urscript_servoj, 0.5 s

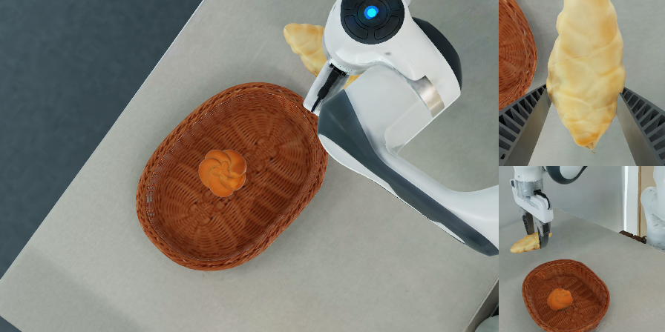R joints -23 -5 7 -114 -6 115 29, 533 -185 132, 7 -15 -99, 4 -99 15, 75. Camera 434 210 1285, 11 -15 -98, -82 -57 0
servoj([-0.4089, -0.0957, 0.1195, -1.9893, -0.1069, 2.0071, 0.5013])
rq_move(28)

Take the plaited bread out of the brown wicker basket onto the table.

servoj([-0.4815, 0.0139, 0.0075, -2.0769, 0.1355, 2.2402, 0.1788])
rq_move(49)
